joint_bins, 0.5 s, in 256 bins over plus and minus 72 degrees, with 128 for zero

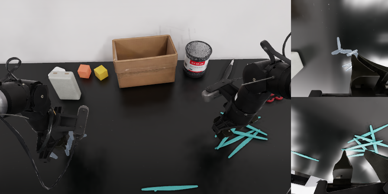R joints 18 103 -64 3 52 -12, 316 -196 59, 2 2 -100, 48 -88 -1, 55. L joints -10 100 -53 1 48 83, 284 258 39, -1 0 -100, -100 1 1, 8. Camera 22 29 593, 61 0 -79, -1 -100 -1

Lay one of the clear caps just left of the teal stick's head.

127 128 128 128 128 192 144 125 127 129 128 129 120 0
